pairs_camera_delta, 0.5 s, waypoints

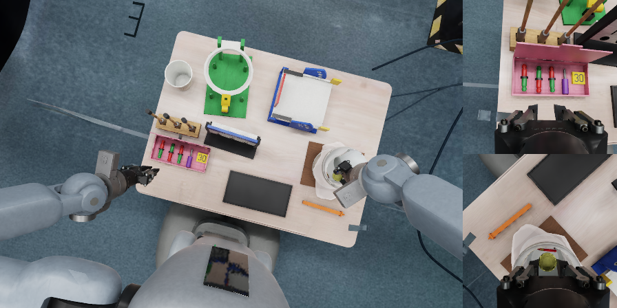R 317 66 952, 0 5 100, -56 -83 4, 27. L -244 47 1009, 31 -14 94, 93 24 -27, 26. Camera 1138, 0 -5 -100

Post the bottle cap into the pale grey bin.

R: position x=+3 y=-2 z=+15 rotation rx=+0.1 ry=-0.1 rz=-0.2 grip=-27 | L: position x=+0 y=+0 z=+0 grip=+1
